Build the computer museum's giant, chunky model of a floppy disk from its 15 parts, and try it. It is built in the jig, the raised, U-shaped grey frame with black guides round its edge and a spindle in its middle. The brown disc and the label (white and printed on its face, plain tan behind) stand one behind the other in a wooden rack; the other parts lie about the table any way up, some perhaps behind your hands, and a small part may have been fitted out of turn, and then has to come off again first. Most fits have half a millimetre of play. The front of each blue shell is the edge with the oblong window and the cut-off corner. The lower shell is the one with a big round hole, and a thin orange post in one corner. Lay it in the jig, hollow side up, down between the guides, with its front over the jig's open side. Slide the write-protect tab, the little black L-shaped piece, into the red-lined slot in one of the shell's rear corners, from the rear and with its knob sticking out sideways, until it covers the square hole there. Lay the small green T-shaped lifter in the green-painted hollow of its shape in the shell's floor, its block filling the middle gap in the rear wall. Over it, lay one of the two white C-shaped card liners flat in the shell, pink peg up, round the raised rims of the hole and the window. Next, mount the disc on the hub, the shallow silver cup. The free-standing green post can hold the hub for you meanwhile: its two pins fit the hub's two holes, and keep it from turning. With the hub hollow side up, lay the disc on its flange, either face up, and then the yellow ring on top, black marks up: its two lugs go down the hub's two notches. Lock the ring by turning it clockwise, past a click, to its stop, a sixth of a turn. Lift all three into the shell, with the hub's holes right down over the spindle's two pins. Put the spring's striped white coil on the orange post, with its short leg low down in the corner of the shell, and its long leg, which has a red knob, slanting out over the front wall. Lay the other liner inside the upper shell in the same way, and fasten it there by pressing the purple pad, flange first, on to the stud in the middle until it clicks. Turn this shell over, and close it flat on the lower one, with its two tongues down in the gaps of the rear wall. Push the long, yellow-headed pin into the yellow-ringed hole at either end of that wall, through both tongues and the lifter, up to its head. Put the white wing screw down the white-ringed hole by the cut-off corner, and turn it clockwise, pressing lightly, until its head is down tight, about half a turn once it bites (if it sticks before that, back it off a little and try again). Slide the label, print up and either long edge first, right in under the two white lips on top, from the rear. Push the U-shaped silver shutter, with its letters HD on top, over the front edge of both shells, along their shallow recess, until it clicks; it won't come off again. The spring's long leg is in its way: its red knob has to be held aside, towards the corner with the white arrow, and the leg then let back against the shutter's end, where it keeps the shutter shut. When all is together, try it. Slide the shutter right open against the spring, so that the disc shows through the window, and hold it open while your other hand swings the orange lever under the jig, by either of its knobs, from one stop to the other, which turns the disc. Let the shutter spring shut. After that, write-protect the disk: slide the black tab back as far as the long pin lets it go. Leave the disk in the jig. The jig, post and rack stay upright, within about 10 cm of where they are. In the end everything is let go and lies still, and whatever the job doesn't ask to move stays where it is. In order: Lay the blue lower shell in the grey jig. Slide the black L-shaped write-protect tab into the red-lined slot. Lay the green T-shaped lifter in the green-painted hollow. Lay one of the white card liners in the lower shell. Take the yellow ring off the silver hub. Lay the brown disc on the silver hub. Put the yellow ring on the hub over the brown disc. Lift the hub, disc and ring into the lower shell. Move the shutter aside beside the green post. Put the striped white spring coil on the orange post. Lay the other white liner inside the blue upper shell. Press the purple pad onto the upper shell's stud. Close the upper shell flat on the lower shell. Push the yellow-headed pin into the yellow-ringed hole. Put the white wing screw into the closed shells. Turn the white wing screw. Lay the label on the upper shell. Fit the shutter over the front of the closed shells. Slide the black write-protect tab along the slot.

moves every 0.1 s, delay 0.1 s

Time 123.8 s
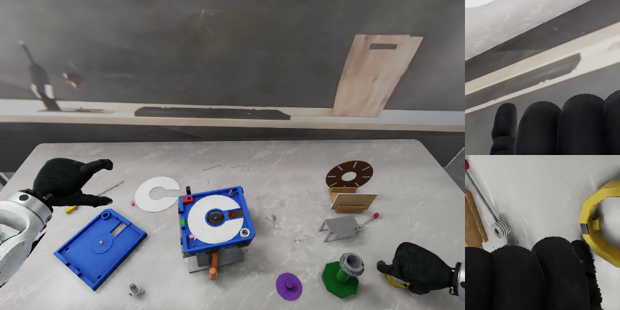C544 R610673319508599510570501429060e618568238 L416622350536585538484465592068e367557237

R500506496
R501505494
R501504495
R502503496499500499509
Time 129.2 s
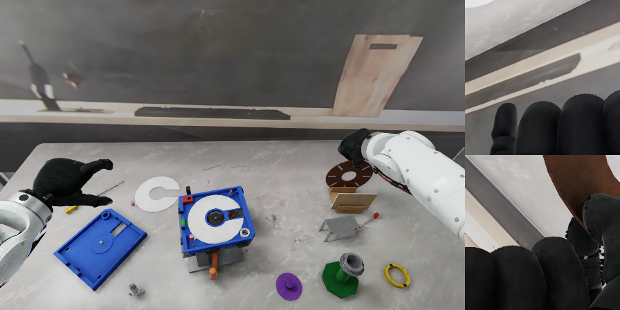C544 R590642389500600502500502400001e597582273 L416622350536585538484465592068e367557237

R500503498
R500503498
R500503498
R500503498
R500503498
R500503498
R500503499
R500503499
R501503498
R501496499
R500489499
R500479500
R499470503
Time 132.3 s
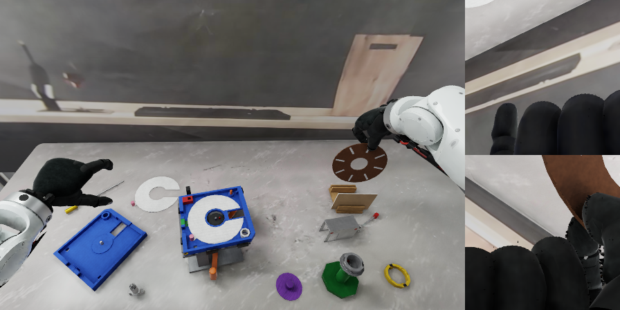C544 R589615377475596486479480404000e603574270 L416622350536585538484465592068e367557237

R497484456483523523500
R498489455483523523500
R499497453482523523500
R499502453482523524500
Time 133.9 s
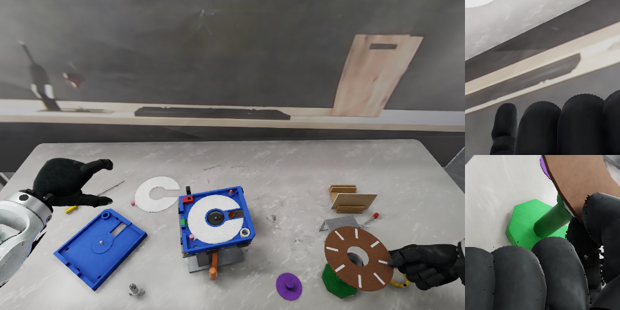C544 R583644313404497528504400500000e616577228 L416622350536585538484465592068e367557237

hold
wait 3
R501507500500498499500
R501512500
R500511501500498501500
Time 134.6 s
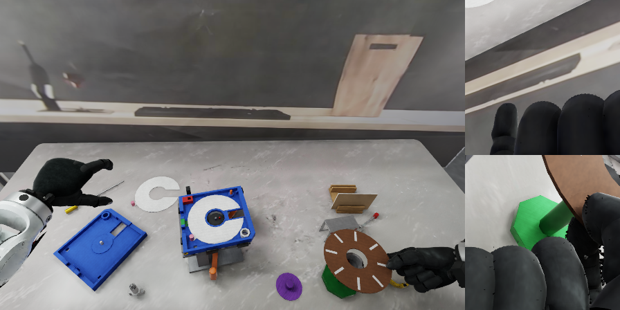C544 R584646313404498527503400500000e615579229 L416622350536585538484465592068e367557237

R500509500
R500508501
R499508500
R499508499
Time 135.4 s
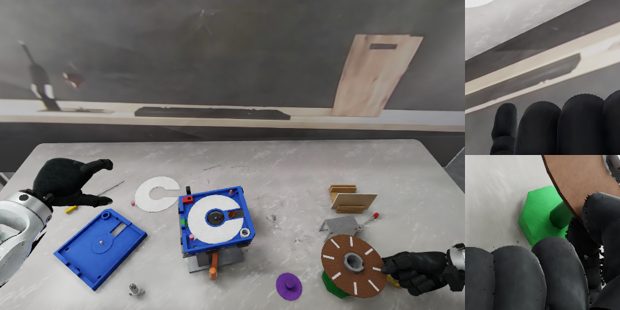C544 R584652313403496526504400500000e613583231 L416622350536585538484465592069e367557237

hold
hold
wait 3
R500501499500499499514
R500501499500500499506
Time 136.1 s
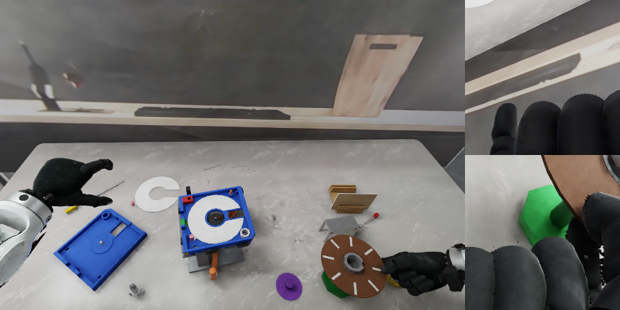C544 R584652313403497525503400500002e613583231 L416622350536585538484465592069e367557237

hold
hold
hold
hold
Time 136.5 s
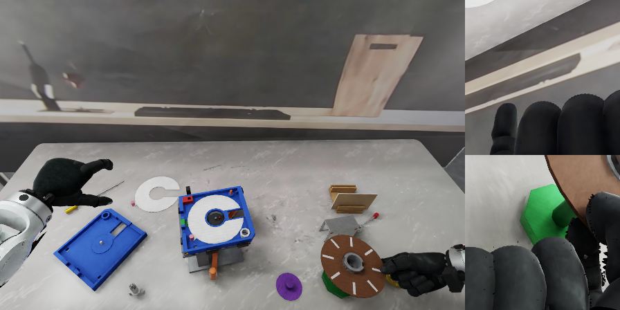C544 R584652313403497525503400500004e613583231 L416622350536585538484465592069e367557237

hold
R501500499500500500515
R502500497500500500515
R503499497500500500507
R502500497
R508500499
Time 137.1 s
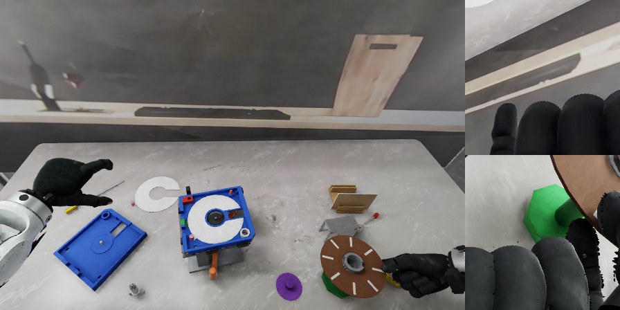C544 R585652312403497526503400501013e613583231 L416622350536585538484465592069e367557237

R513500500
R515501502
R509501501
R507500501
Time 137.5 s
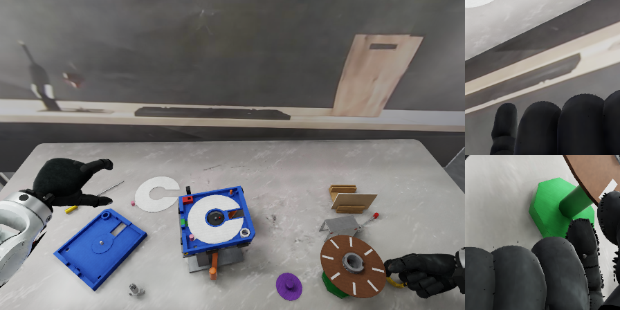C544 R589652312403497526503400500013e613583232 L416622350536585538484465592069e367557237

R507501500
R508501501
R507501501
R507501501
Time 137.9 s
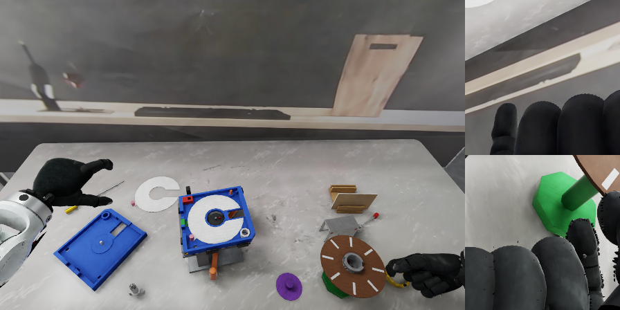C544 R592652312403497526503400500013e613583233 L416622350536585538484465592069e367557237

R507501501
R504500501
hold
hold
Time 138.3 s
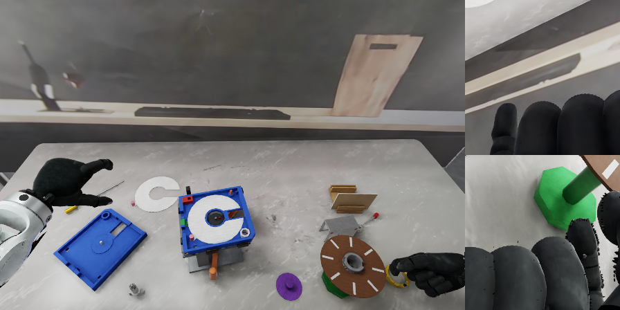C544 R594652313403497526503400500013e613583234 L416622350536585538484465592069e367557237

hold
R503502501509489494540
R506503502519478488540
R507500505523474486537
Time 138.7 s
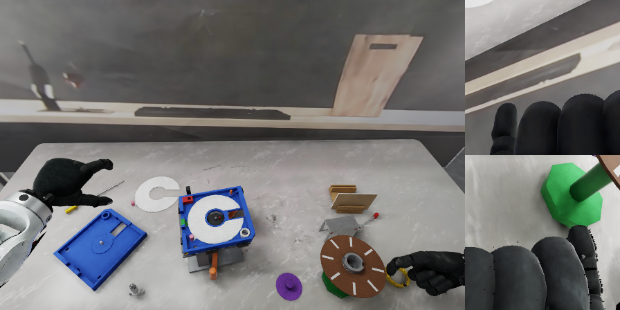C544 R595653313401504510495401487051e613582235 L416622350536585538484465592069e367557237

R507499505522475486519
R507498505523474486509
R507499504523474485500
R507499504523474485500
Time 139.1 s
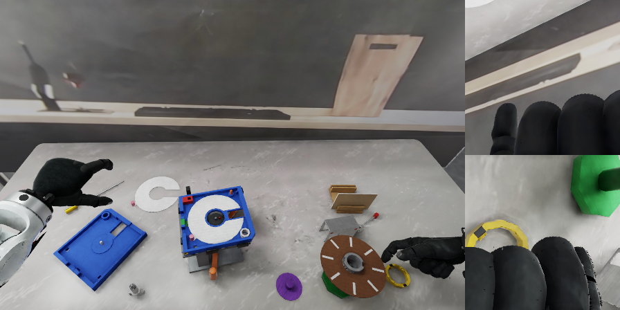C544 R598653314406527478486414452069e614580235 L416622350536585538484465592069e367557237

R506499503522474486500
R506500502522474486500
R507500502522475486500
R507500502522474486500
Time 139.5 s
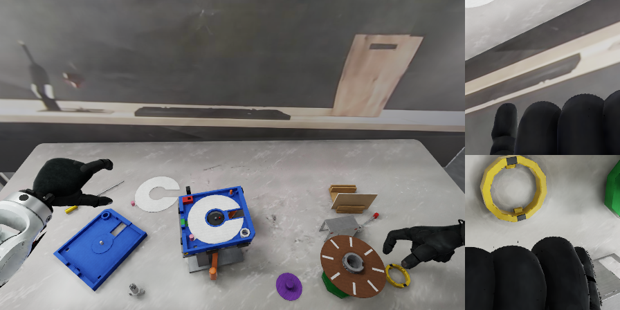C544 R602653316424553462492434425069e616576234 L416622350536585538484465592069e367557237

R506501501522474486500
R505501501522474486500
R505502500521474486500
R505503500521475486500
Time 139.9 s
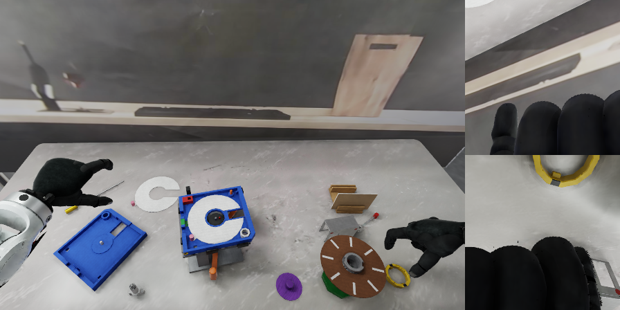C544 R606654318459583462516465407069e618569230 L416622350536585538484465592069e367557237

R505505500521475486500
R505506500521474486500
R505507500521474486500
R506509500521475486500
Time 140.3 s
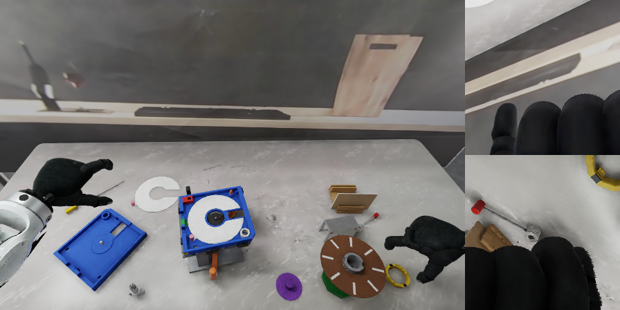C544 R609655320491598483545489412069e619565229 L416622350536585538484465592069e367557237

R506511499521475487500
R506520498516480490500
R505528498512486492500
R502518501507494497500
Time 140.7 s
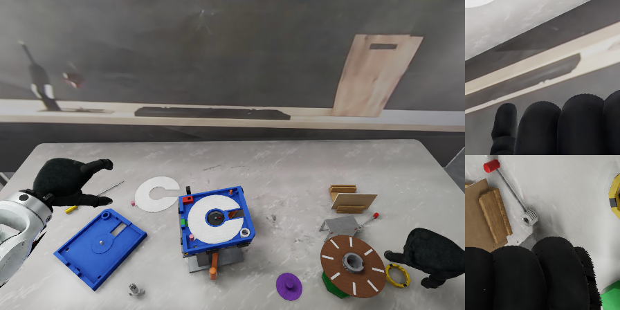C544 R611663319509599508570499428069e618568228 L416622350536585538484465592069e367557237

R501505502
R501499502
hold
hold
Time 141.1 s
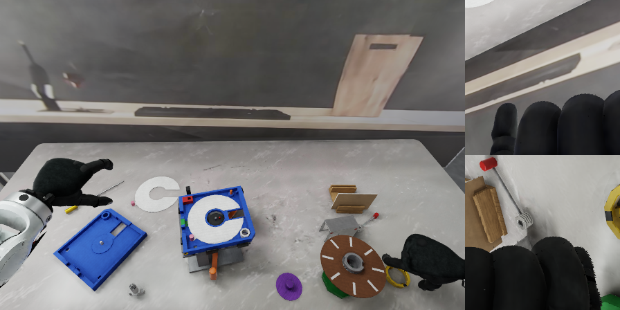C544 R611664320509599510570501429069e617573227 L416622350536585538484465592069e367557237

hold
R500509500500501500500
R500516499
R500515500
R501511501
R501510501
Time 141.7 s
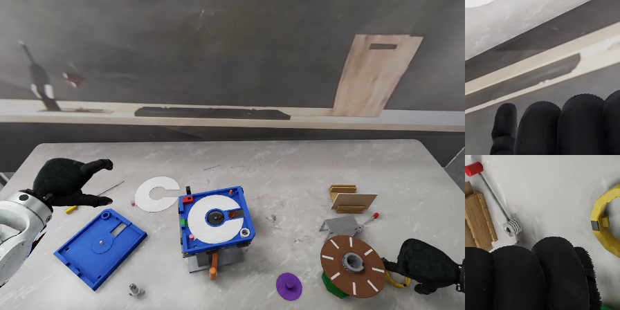C544 R611670319509599510570501428069e616577228 L416622350536585538484465592069e367557237

R500509501
R500507501
R501505501
R499503500500500499494
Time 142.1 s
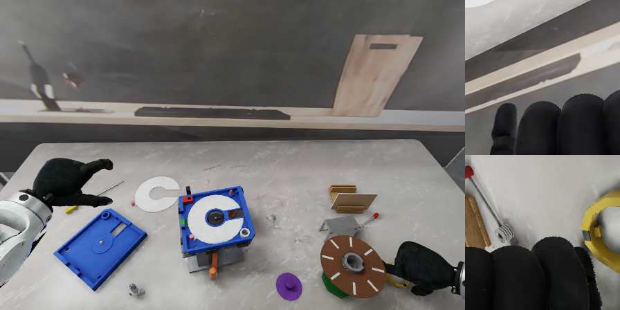C544 R611673319509599510570501428069e615579228 L416622350536585538484465592069e367557237

R497503498499501499494
R496504496499501499490
R494504495500500500492
R495504496500500501483
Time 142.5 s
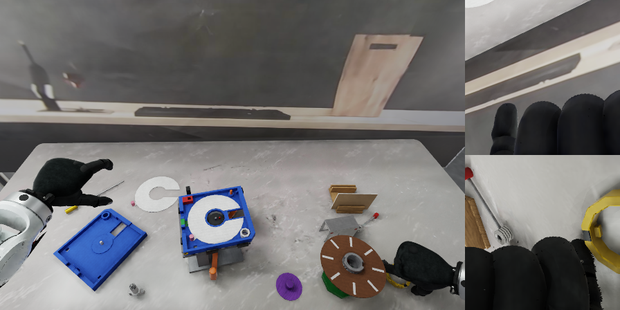C544 R611673319510599510569500428062e615579228 L416622350536585538484465592069e367557237

R495504497499500501485
R496503498499500500491
R498502498499500500492
R499502497499500500492
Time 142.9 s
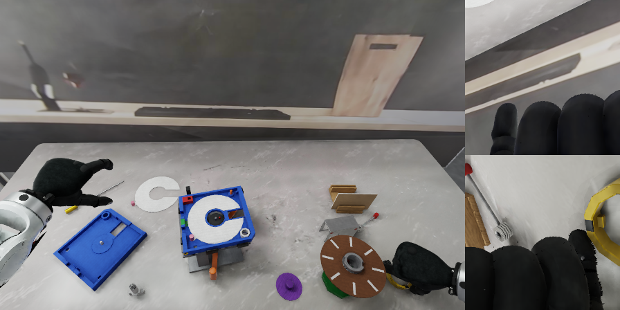C544 R610673319510599510569500428055e615579228 L416622350536585538484465592069e367557237

R499503497
R499502497
R499502497
R499502497
R500502497
R500502498
R500502498
R500502498
R500502498
R500495498
R501487498
R501481500
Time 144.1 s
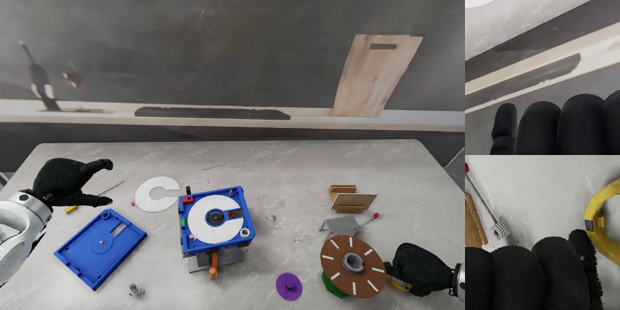C544 R610672318509599508569500427055e616577227 L416622350536585538484465592069e367557237

R502479502
R501487502
R500494502
R500498502
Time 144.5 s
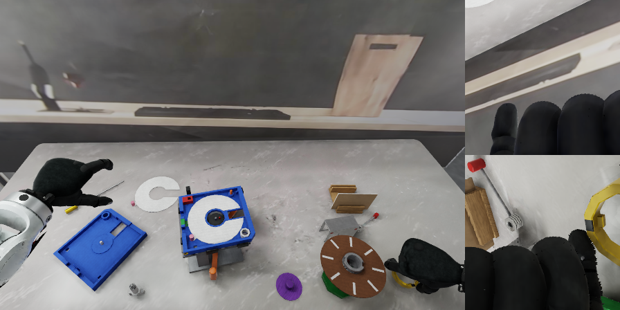C544 R610667318510599508569499428055e617572227 L416622350536585538484465592069e367557237

R500498502
R500497502
R501497502
R501498502
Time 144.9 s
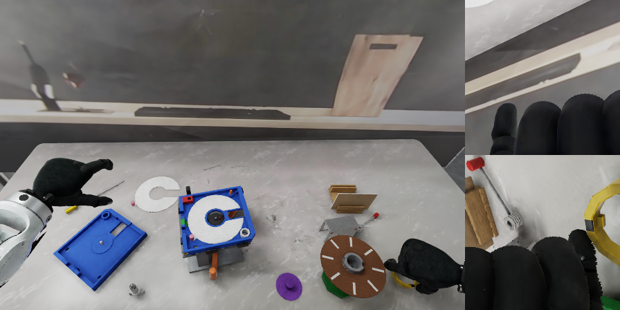C544 R610667318510599509569499428055e618571227 L416622350536585538484465592069e367557237

hold
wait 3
R497475512500494500490
R493450524500489500490
R490435532502487499490
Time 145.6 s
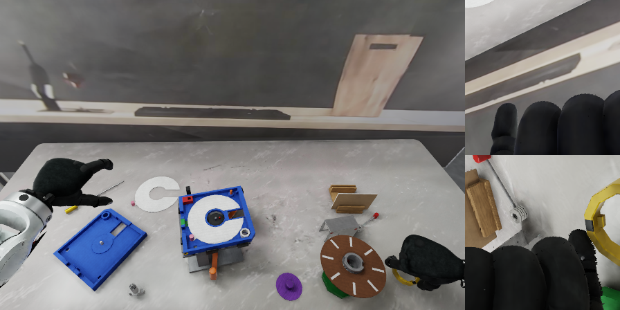C544 R609658322509599508574499433055e618569229 L416622350536585538484465592069e367557237

R486436529502487500490
R482436526501485500490
R480435526502485500490
R473435525502484500490
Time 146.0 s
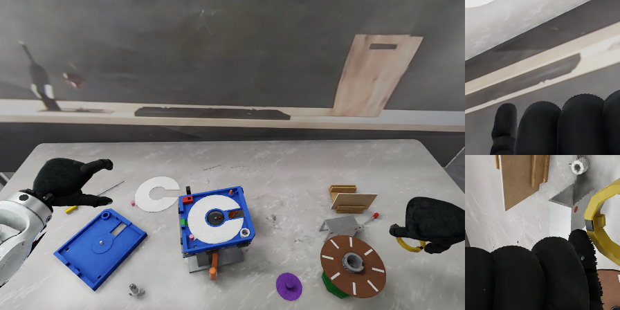C544 R603633331507599510586499450055e619565234 L416622350536585538484465592069e367557237

R469437521502483500490
R460440515502479501490
R455444510502476501490
R447470496502472501490
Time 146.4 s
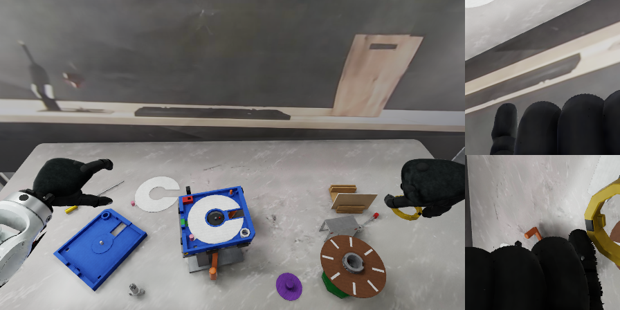C544 R588611336504599512597498477055e617567243 L416622350536585538484465592069e367557237

R444494483502469500490
R455527472500472499490e501482509
R469547466499476499490e501491503
R480560465498482499490
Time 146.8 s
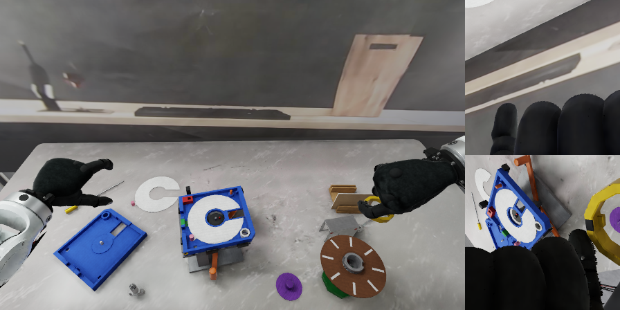C544 R571617327499599516599499516055e616565249 L416622350536585538484465592069e367557237

R486561467498486499490
R491558474498490499490
R494553480498493500490
R499531490499497500490
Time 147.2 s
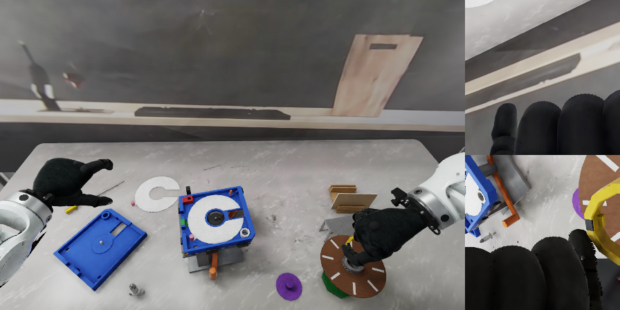C544 R566639318497599515595498531055e616568249 L416622350536585538484465592069e367557237

R500512495
hold
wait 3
R500504499500502500490
R500507499500503500490
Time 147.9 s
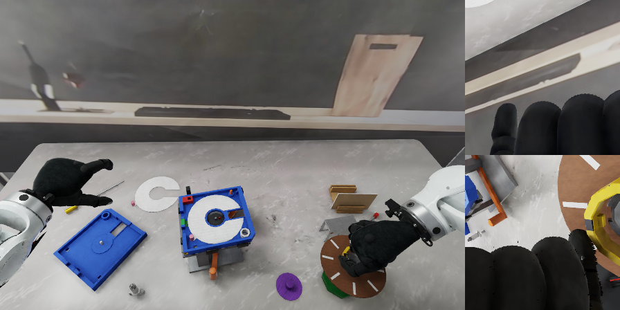C544 R566642317497599514595498531055e615570249 L416622350536585538484465592069e367557237

R500505499
R500504499
R500505500
R500504500
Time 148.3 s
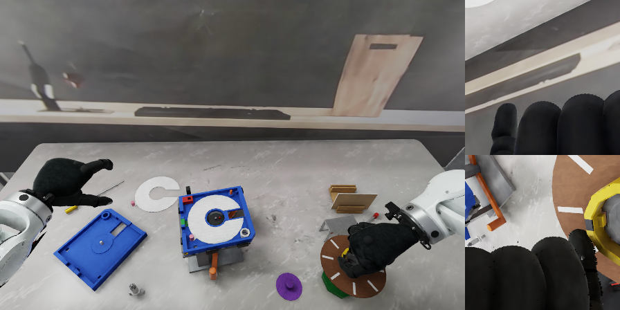C544 R566644317497599514596499529055e615570249 L416622350536585538484465592069e367557237

R500503499
hold
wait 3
R500503500
R500505500
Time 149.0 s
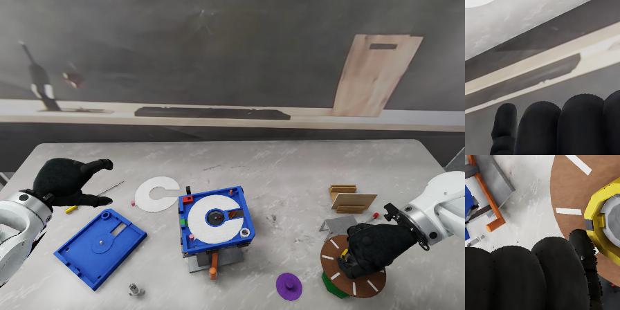C544 R566645317497599514596499529055e615571249 L416622350536585538484465592069e367557237

R500506500
R500505500
R500503500
hold
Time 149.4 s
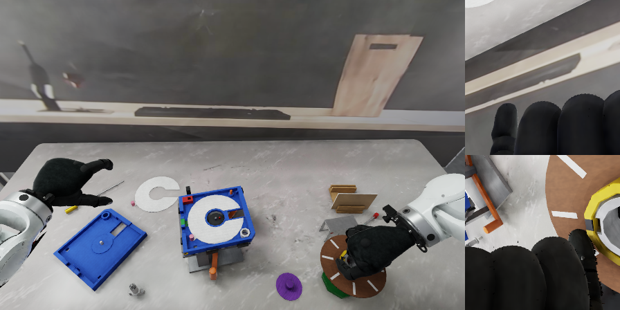C544 R566646317497599514596499529055e615571249 L416622350536585538484465592069e367557237

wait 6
R501502500500508500490
R502502501500515500490
R503502499500518500490
R504502499500518499490
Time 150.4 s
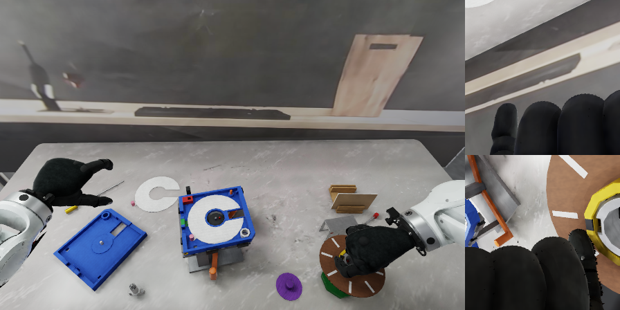C544 R566646317498599515599500512055e616569245 L416622350536585538484465592069e367557237

R505502499500518498490
R504502499499518499490
R504502497499518499490
R503502497499517499490
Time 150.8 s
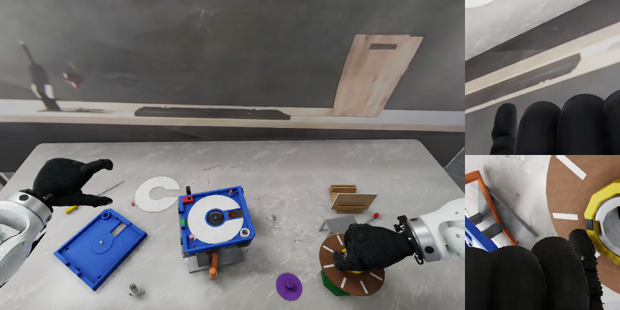C544 R567646318502599515599500485055e619563239 L416622350536585538484465592069e367557237

R503502496499517499490
R503502497499518500490
R503502496499518500490
R503502496499517499490
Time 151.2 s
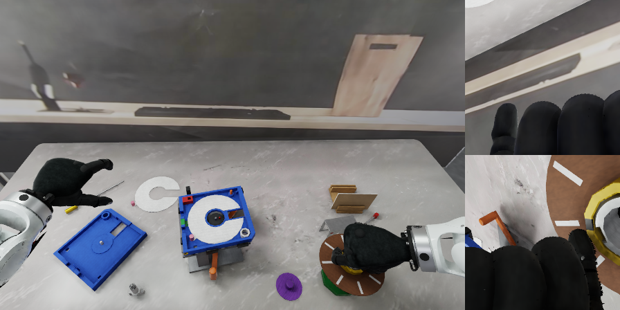C544 R568646319505599514593500462055e620559235 L416622350536585538484465592069e367557237

R503502496499517499490
R502502496499517500490
R501502496499517500490
R501502495499517500490
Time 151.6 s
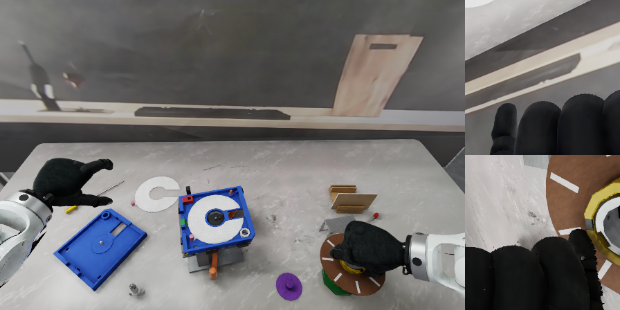C544 R569646319509599511578500437055e620554232 L416622350536585538484465592069e367557237

R501502495499517500490
R501502495499518500490
R501502495499518500490
R500502495499517500490
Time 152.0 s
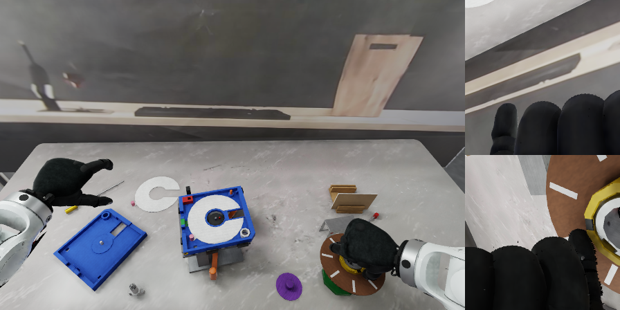C544 R570646318512599509558500419055e620553231 L416622350536585538484465592069e367557237

R500502496499510500490
R499502497
R499502497
R499502497
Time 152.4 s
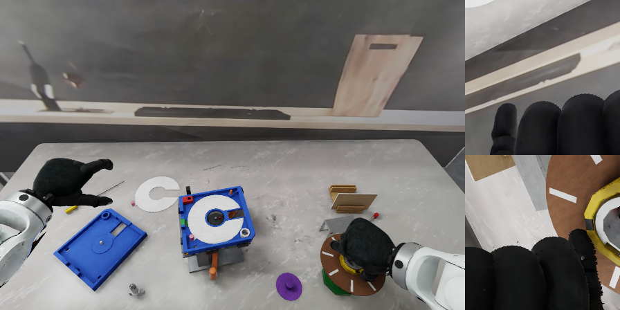C544 R571646318513599508551500414055e620553231 L416622350536585538484465592069e367557237

R499502497
R499502497
R499502497
R499502498
R499502498
R500501498
R500502498499504500490
R500502498499508500490
R500502498499510500490
R501502498499511500490
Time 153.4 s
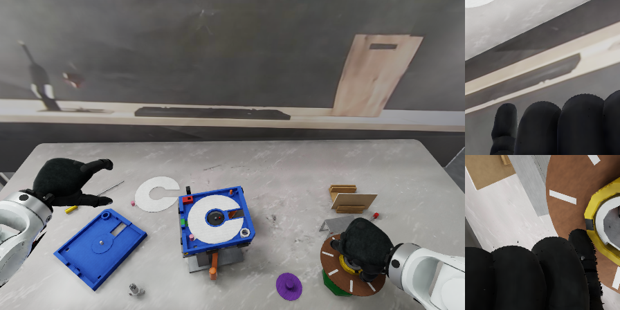C544 R571646318513599506544500410055e620553231 L416622350536585538484465592069e367557237

R500502498500506500490
R500502498
R500502498
R500502498
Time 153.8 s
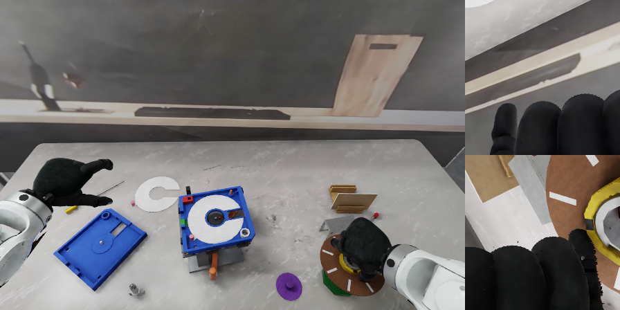C544 R571646318514599506537500407055e620554231 L416622350536585538484465592069e367557237

R500502498
R500502498
R500502498
R500502498
R500501499499498500514
R500500499499496500506
R502499498499497500513
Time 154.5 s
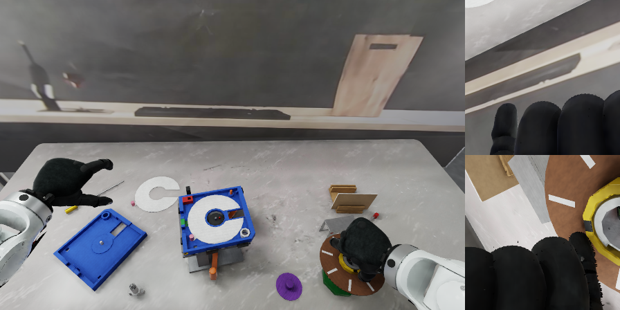C544 R570647317513599505540499408060e620554231 L416622350536585538484465592069e367557237

R506497501500499500510
R506497501501500500505
R505497502
R504494502495490506500
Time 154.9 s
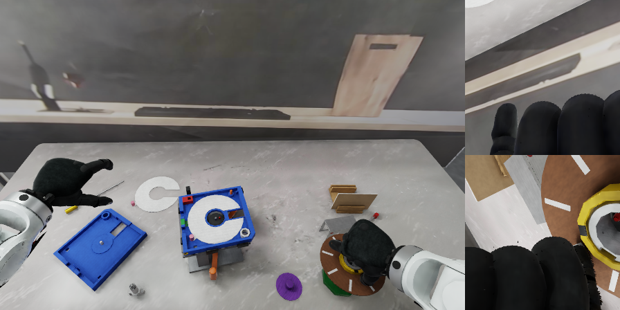C544 R572646316513599505541499409067e620552230 L416622350536585538484465592069e367557237

R502490503490479512500
R507489509495472507500
R506489514501468501500
R502493512501467500500
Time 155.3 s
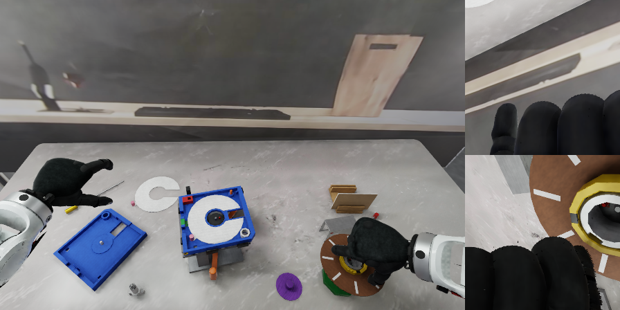C544 R571645315502600496569496428067e620552231 L416622350536585538484465592069e367557237

R500494513502467500500
R500495513502467501500
R498495512502467501500
R500494511502482501500
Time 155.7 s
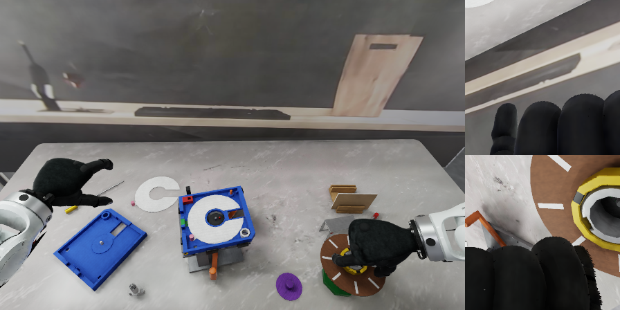C544 R570644316504600498598496478067e619562238 L416622350536585538484465592069e367557237

R501494510502497501500
R502497505
R501497504
R501497503
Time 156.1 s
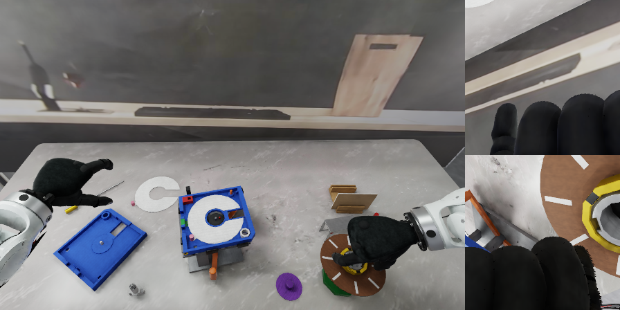C544 R570644318503600499598497481067e618565241 L416622350536585538484465592069e367557237

R501497503
R501498503
R500498502
hold
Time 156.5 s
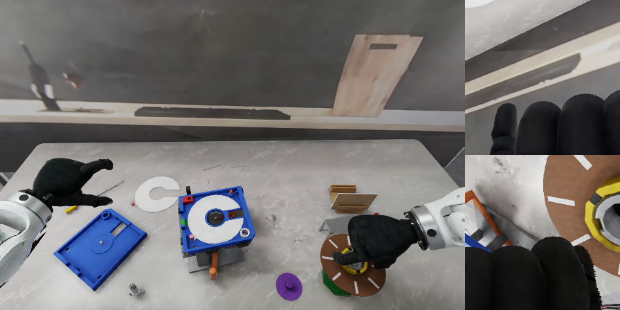C544 R570643319503600499598497481067e618565241 L416622350536585538484465592069e367557237

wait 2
R500504501
R500508501
R500510501499499500500
R500510499
